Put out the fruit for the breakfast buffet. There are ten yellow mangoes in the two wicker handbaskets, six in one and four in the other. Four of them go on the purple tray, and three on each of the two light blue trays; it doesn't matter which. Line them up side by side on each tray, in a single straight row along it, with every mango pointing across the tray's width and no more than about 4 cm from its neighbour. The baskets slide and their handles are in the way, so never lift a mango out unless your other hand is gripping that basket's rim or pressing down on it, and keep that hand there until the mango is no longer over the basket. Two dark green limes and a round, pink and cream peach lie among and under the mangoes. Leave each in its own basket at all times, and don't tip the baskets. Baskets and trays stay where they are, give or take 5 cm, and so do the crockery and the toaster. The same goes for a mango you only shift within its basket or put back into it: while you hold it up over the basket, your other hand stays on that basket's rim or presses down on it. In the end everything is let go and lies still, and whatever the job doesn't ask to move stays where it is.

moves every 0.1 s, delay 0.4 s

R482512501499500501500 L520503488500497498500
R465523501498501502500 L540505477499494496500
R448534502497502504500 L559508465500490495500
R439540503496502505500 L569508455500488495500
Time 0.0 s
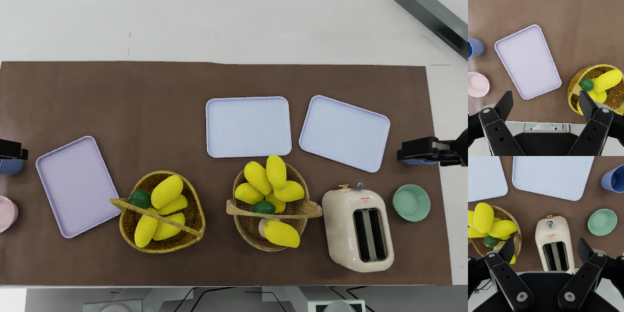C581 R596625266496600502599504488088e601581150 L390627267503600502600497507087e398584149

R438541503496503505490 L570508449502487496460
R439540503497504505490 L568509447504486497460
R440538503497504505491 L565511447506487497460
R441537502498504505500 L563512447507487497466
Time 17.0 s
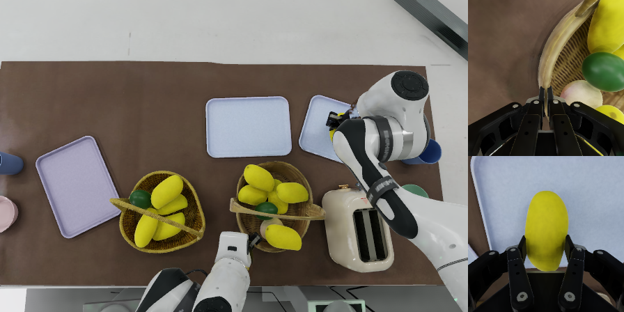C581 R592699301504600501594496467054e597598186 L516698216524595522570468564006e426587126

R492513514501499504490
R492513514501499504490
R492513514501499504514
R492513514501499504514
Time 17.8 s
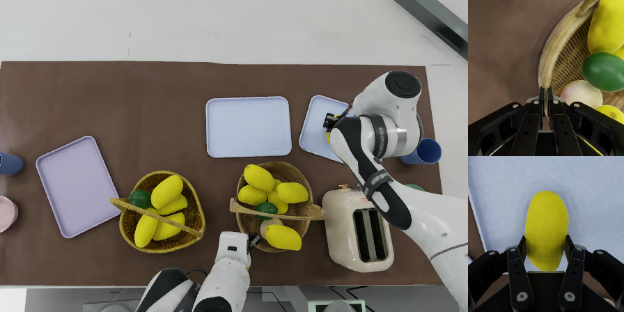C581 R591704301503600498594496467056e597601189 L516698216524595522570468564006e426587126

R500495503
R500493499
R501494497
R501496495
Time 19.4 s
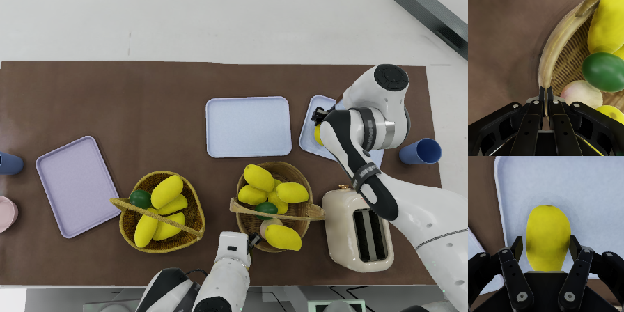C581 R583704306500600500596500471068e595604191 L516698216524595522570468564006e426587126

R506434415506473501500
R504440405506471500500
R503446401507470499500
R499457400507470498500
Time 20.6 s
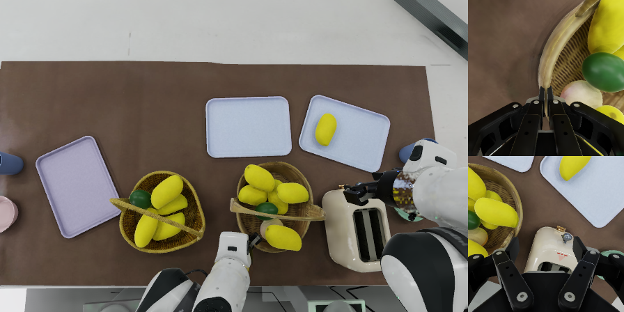C581 R581655253495599515590499543077e602581125 L516698216524595522570467563006e426587126

R447524443513477491500
R443533460512475491500
R442540473510474490500
R445548486508475490500
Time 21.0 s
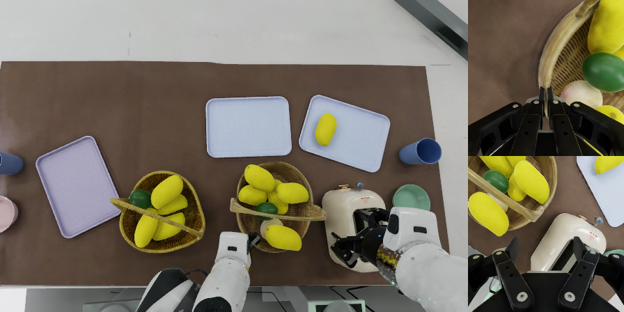C581 R569653228495598521577491563077e608588101 L516698216524595522570467563006e426587126

R447554496506475490500
R463547504504482492500
R476538509502489494500
R489525511501494495500
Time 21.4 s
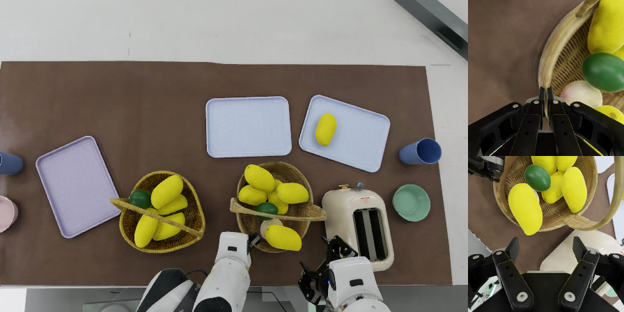C581 R550662214496595530557477579077e613593092 L516698216524595522570467563006e426587126

R496515511502497496500
R499507509503498496500
R500503507503498497500
R501501507504499497500
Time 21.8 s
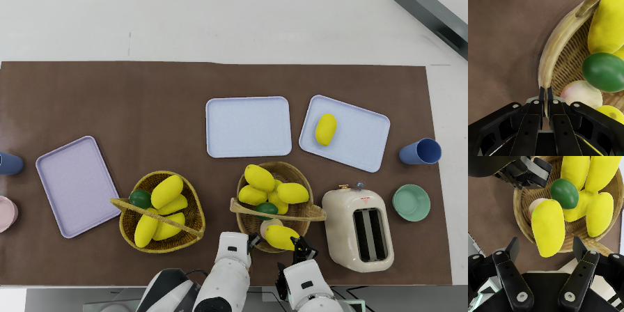C581 R539675212495595532541473587077e612590097 L516698216524595522570467563006e426587126

R501500507504499497500
R501500507504499497500
R501501506503499497500
R501501505503500497500
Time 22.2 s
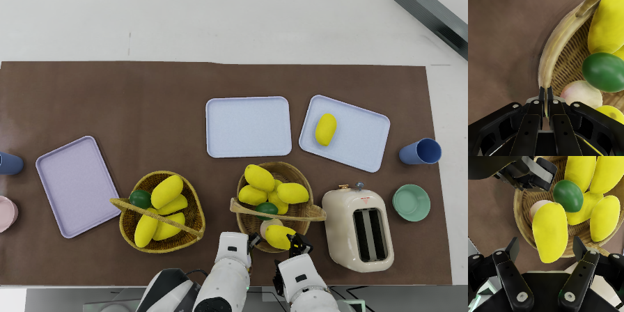C581 R538677213496595531540474588077e610588100 L516698216524595522570467563006e426587126

R501502504
R501502504
R501502503
R501501502
hold
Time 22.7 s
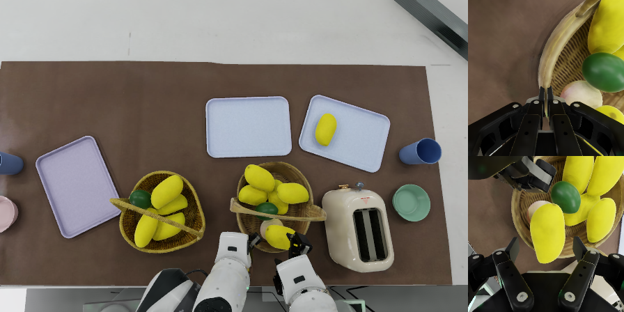C581 R538677214497594533537471588077e610588100 L516698216524595522570467563006e426587126

hold
hold
hold
R500517506
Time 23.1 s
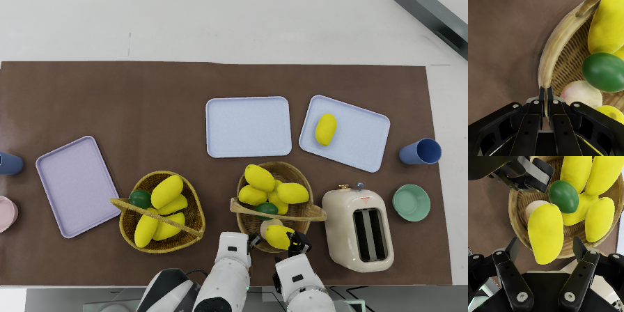C581 R538678215498594534538469587077e609588100 L516698216524595522570467563006e426587126

R500535512
R500540513
R501539511
R500528507
R500517505
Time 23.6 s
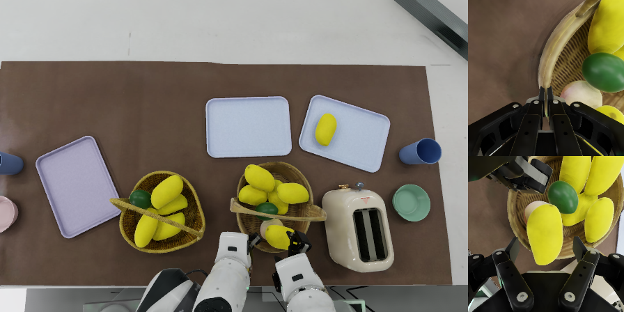C581 R538679216498594535539469587077e608587101 L516698216524595522570467563006e426587126

R500509502
R501505501
R502503500
R502502500
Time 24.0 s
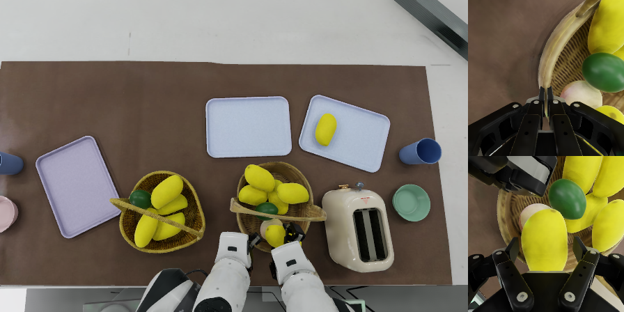C581 R538689219498594534538470587077e604585108 L516698216524595522570467563006e426587126

R502502500500500500460
R502502500500500500460
R502502500500500500460
R502502500500500500460
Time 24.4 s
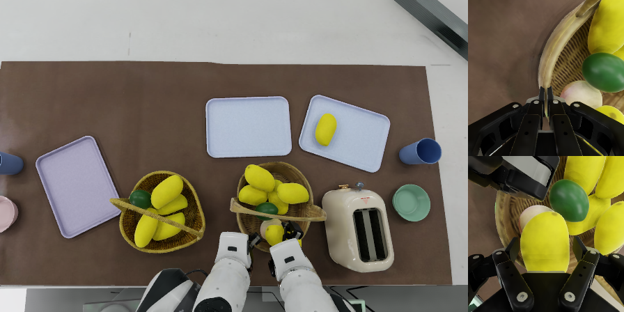C581 R538691220498594533538470587077e602584110 L516698216524595522570467563006e426587126

R503503499499500500460
R503503499499500500460
R502503499500500500460
R502503499
